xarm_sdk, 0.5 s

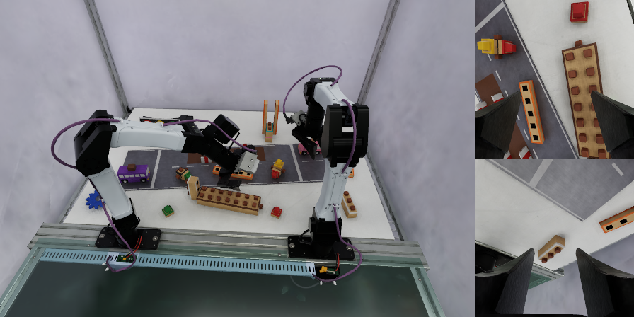R 301 -314 144, 3 -1 -100, 69 -72 3, 53. L 173 -57 134, 2 -70 -71, -88 32 -35, 88. Camera -459 -83 819, 72 5 -69, 6 -100 -1
right.set_servo_cartesian([301.2, -313.7, 144.3, 178.4, -0.8, 43.9])
right.set_gripper_position(516)
left.set_servo_cartesian([173.1, -57.5, 134.1, -154.1, -37.6, -126.7])
left.set_gripper_position(850)

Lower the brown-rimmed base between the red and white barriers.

right.set_servo_cartesian([254.2, -371.7, 140.2, 180.0, 0.5, 31.2])
left.set_servo_cartesian([170.7, -35.0, 119.9, -163.3, -50.0, -117.6])
